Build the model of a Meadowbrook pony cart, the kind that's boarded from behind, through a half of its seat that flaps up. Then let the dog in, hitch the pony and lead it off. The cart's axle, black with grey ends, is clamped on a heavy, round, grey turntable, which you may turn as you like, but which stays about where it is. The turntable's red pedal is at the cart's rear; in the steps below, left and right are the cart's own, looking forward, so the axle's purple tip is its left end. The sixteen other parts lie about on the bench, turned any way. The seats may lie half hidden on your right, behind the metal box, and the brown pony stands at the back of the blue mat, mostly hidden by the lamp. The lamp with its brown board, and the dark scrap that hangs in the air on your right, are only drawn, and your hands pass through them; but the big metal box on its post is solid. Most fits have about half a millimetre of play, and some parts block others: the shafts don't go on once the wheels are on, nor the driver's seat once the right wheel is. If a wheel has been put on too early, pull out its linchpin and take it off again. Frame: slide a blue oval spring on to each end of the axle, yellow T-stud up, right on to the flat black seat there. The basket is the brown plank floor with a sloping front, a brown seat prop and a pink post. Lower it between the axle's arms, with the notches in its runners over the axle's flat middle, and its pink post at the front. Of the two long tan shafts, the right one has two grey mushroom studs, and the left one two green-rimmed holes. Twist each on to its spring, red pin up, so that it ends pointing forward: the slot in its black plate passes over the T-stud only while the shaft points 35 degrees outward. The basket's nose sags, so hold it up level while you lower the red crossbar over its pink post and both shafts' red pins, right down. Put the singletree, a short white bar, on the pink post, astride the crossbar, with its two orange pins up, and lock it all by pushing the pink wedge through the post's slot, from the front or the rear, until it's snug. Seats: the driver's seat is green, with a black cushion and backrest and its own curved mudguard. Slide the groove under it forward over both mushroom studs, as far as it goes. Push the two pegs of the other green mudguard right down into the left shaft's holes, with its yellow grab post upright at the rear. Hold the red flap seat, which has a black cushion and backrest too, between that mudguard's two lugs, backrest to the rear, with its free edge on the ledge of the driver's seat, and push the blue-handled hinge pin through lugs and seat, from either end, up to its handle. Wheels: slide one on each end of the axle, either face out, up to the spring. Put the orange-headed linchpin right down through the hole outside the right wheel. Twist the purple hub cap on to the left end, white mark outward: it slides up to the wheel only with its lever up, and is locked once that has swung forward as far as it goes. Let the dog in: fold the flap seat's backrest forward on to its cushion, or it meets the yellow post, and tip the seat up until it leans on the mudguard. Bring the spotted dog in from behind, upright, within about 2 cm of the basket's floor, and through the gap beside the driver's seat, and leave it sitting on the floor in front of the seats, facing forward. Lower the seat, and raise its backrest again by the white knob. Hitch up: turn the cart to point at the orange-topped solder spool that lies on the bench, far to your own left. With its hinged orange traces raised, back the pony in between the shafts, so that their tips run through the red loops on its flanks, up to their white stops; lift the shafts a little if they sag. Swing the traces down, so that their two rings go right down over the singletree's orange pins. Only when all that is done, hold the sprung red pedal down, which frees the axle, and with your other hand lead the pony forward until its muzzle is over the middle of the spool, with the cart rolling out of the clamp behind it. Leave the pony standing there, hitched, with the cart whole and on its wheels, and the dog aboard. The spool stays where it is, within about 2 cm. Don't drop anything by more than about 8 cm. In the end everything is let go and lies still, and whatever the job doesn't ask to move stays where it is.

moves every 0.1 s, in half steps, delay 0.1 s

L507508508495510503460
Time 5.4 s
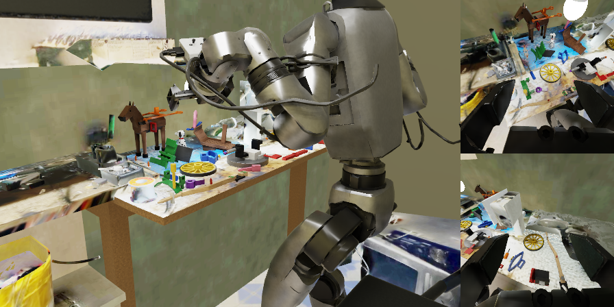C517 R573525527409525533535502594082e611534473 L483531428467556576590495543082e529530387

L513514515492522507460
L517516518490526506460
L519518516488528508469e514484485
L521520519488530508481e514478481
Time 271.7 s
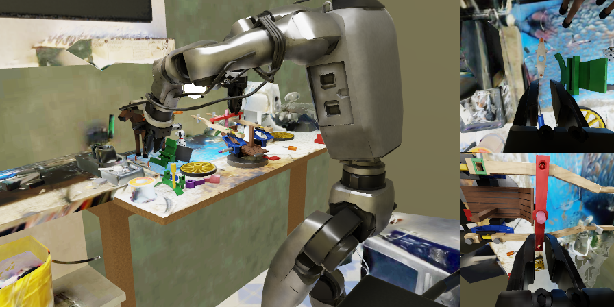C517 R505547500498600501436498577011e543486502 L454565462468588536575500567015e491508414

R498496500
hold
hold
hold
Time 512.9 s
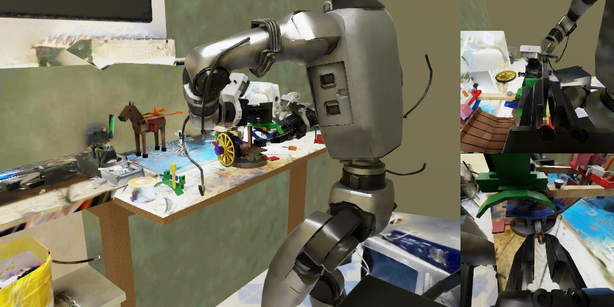C517 R528565490417537459456500590013e606525502 L524542477581507559559499419006e492511415

L496500507
L499500504
hold
hold
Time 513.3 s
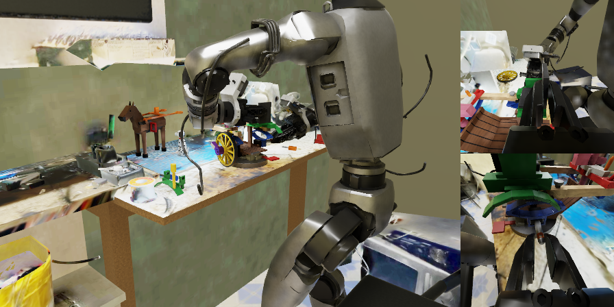C517 R528565490417537459456500590013e606525502 L524542478580507559559499419006e491512416

hold
L499500504500504502494
L497500505
L497500505
L496500507
L496500507
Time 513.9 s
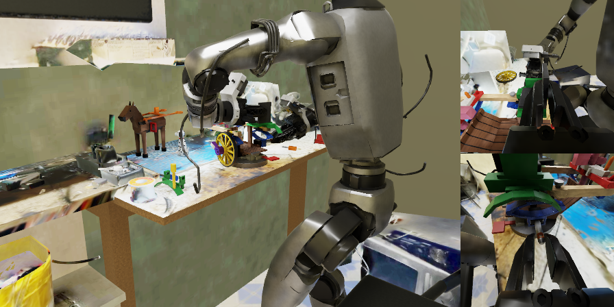C517 R528565490417537459456500590013e606525502 L524542479582508557557500418006e491512417

L496500507
L496498507
L496498507
L497498505
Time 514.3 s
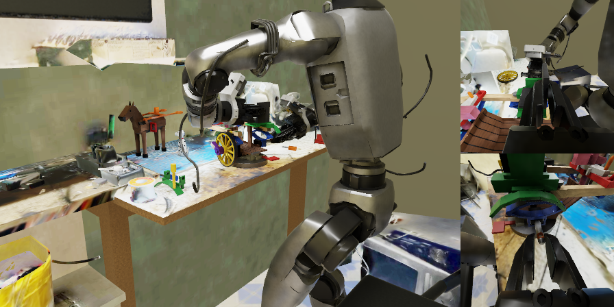C517 R528565490417537459456500590013e606525502 L523542480581508557558500418006e491512417

hold
hold
hold
L499498504
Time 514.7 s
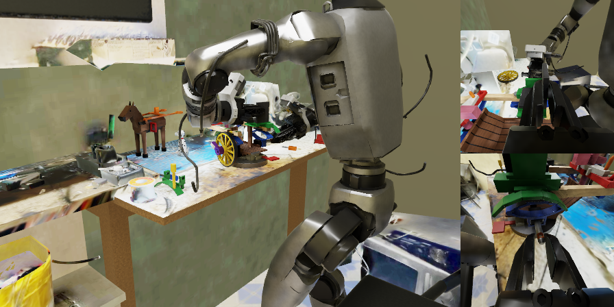C517 R528565490417537459456500590013e606525502 L523542480582508557557499418006e491512418

L496498507
L496498507
L496498507
L494498509
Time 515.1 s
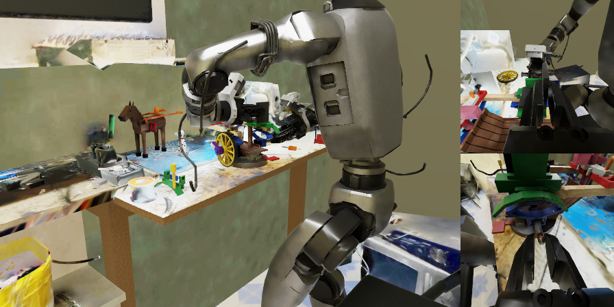C517 R528565490416537459456500590013e606525502 L523542480582508556556499417006e491512418

L494498509
L494498511
L493498513
L493498513
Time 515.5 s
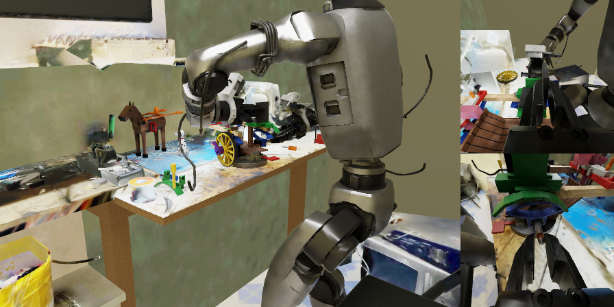C517 R528565490416537459456500590013e606525502 L523542480583508555555499417006e491513419

L491498514
L490498516
L490498516
L490498516
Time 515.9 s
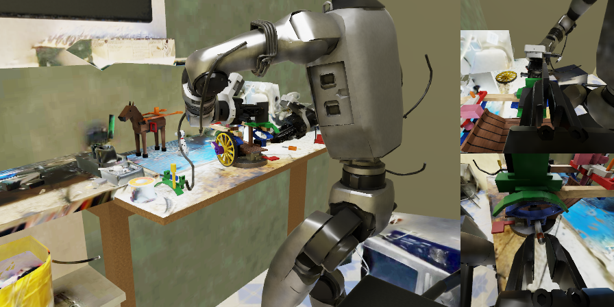C517 R528565490416537459456500590013e606525502 L522542481584508554554499416006e491513419

L491498514500494500495
L491498514500494500495
L491498514500494500495
L491498514502492500495
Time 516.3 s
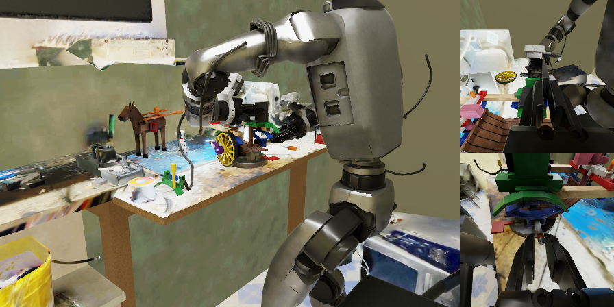C517 R528565490416537459456500590013e606525502 L522542481584508553554499416006e491513420

L491498514502492500495
L491498514502492500495
L493498513502492500495
L491498514502492500495
L491498514502492500495
L493498513502492500495
L493498513502492500495
L493498515502492500495
L494498511500492500495
L494498509500492500495
L496498507500490500495
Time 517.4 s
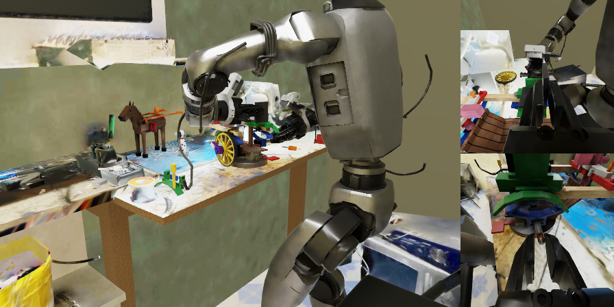C517 R528565490417537459456500590013e605525502 L522542481583508555555499417006e491513420

hold
L502500498
L503500495
L504500493
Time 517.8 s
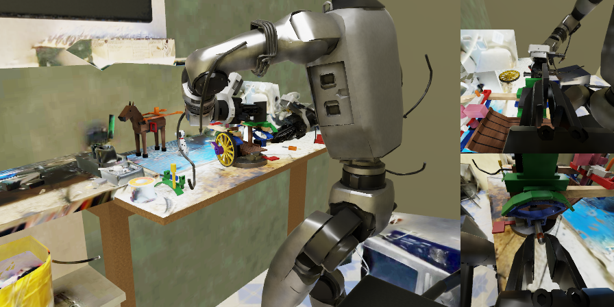C517 R528564490416537459456500590013e605525502 L521542482582508557557499418006e491512419

L504500493
L503500495
L503500495502498500495
L503500495
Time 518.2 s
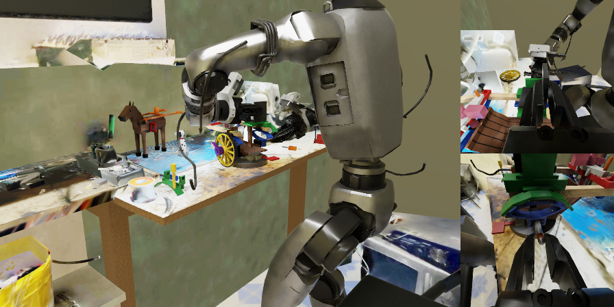C517 R528564490416536459456500590013e605525502 L521542481581508558558499419006e491512419

L503500495
L503500495
L503500497
L503500497
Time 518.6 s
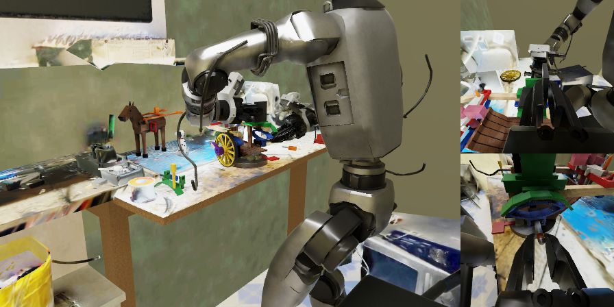C517 R528564490416536459456500590013e605525502 L522542481581509559559500419006e491512418

L503500497
L503500497
L503500497
L503500497
L503500497
L503500497
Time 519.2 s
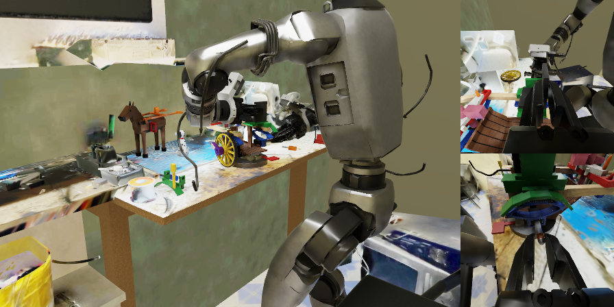C517 R528564490416536459456500590013e605525502 L522542481580508559559500419006e491512418

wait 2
L500500500
L497500503
L497500505
L494500507
L494500507
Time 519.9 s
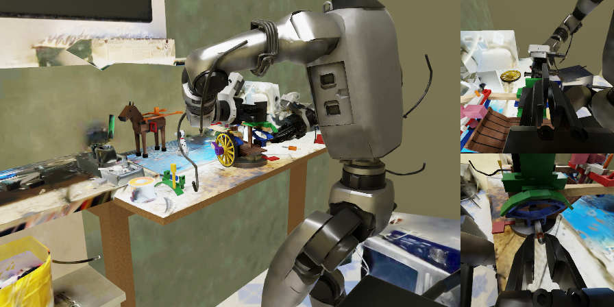C517 R528565490417537459456500590013e605525502 L522542481581508559559500419006e491512418

L494500507
L495500505
L497500505
L497500505
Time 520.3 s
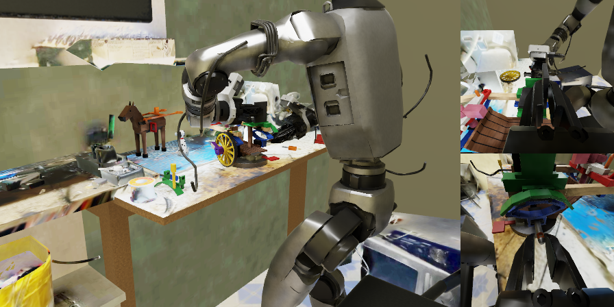C517 R528565490417537459456500590013e605525502 L522542481581508558558500419006e491513419

L497500505
L497500505
L497500505
L497500505
L497500503
L497498503
L497498503
L497498503
L497498503
L497498503
L500500502
L502500500
L502500500500500500514
L500500500500500500511
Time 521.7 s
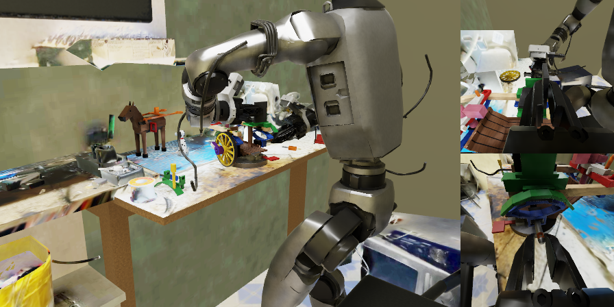C517 R528565490417537459456500590013e606525502 L522542482581508559559500419008e491513419

L500500498500502500509
hold
hold
hold
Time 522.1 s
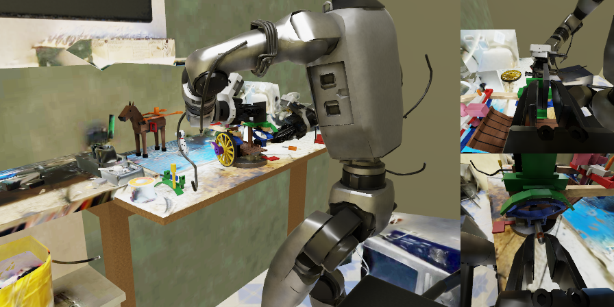C517 R528565490417537459456500590013e606525502 L521542482581508559559500419017e491513419

L495496495
L490494490
L484494488
L484494488
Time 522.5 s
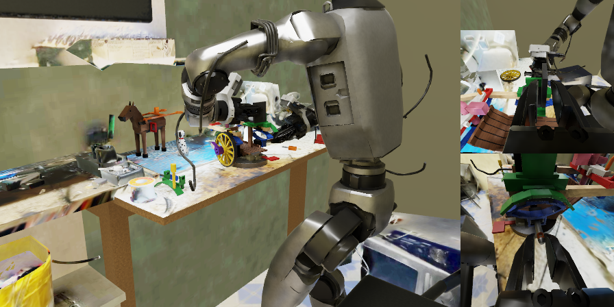C517 R528565490417537459456500590013e606525502 L520542481581508558558499419017e491512418

L486494491
L486494491
L489496494
L489496494
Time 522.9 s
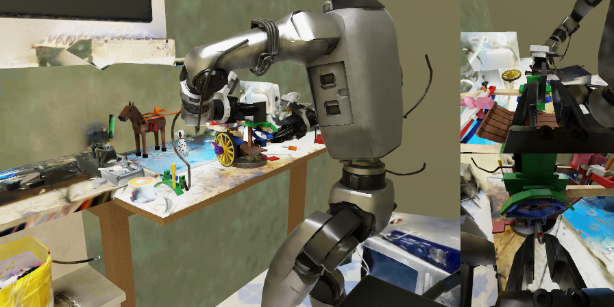C517 R528565490417537459456500590013e606525502 L518541479581508558558499419017e491511417

L491496492
L490498492
L491498494
L491498494
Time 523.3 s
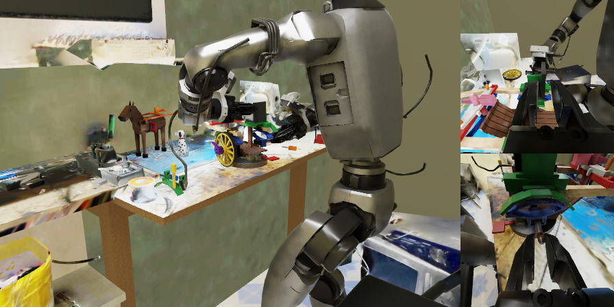C517 R528565490417537459456500590013e606525502 L517540478581508558558500419017e491511416

L491498494
L491498494
L491498494
L491498494
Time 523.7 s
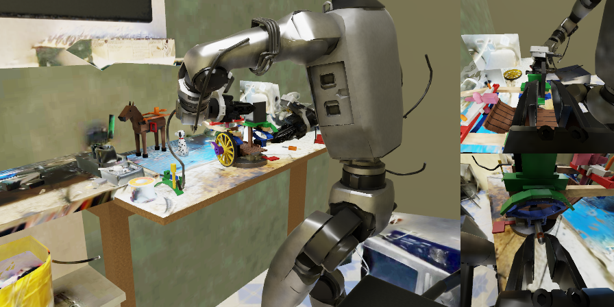C517 R528565490417537459456500590013e606525502 L516540477581508558558500419017e491511416

L493498494
L493500494
L491500494
L491498494
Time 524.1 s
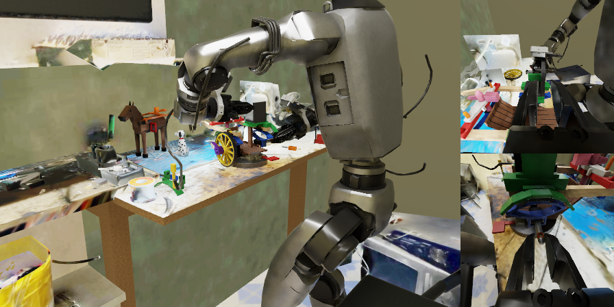C517 R528565490417537459456500590013e606525502 L515539477582507557558500418017e491510416

L491498492
L495500495
L497502497
hold
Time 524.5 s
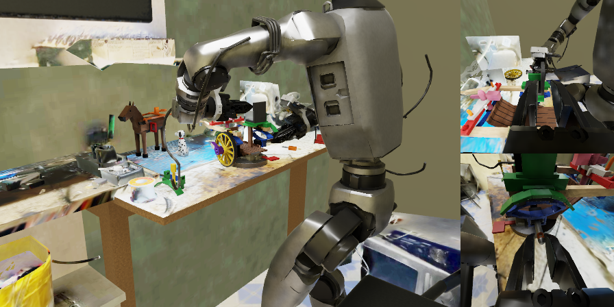C517 R528565490417537459456500590013e606525502 L514539476581508558558500418017e491510415

hold
hold
hold
hold
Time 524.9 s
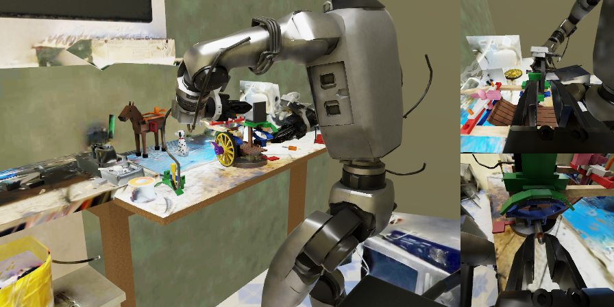C517 R528565490417537459456500590013e606525502 L514539476581508558558500419017e491510415

hold
hold
R503498503500500500507
R507498504500500500507
R516494510500500500505
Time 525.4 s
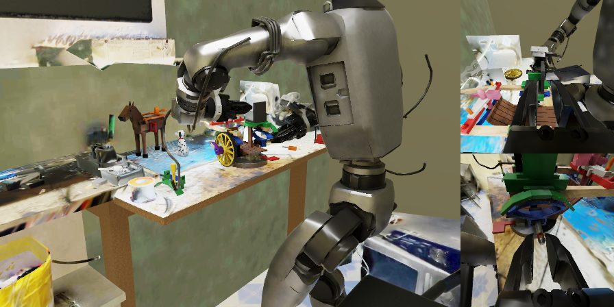C517 R529565490417537459456500590016e606524502 L514539476581508558558500419017e491510415

R523490515
R526486520
R525484518
R522482519504496499495
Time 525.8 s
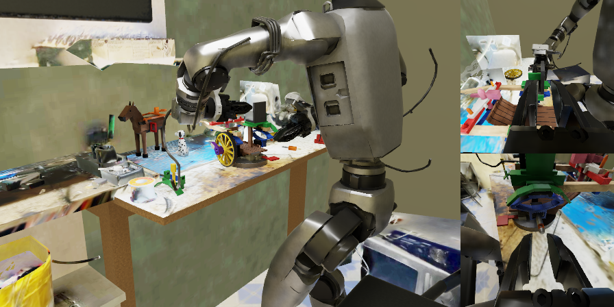C517 R534563492417538458455500589019e609521503 L514539476581508558558500419017e491510415

R522482521507492495495
R522480521510488494500
R520480521508488493500
R515484517505492495500
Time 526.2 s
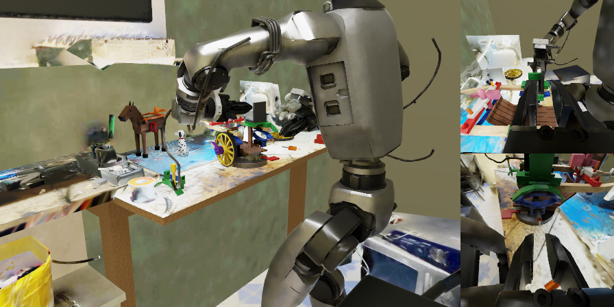C517 R538561495421542455450498586015e610517505 L514539476581508558558500419017e491510415

R514484519507490495500
R518484522510488492500
R519482527512484490500
R518482522510486492500
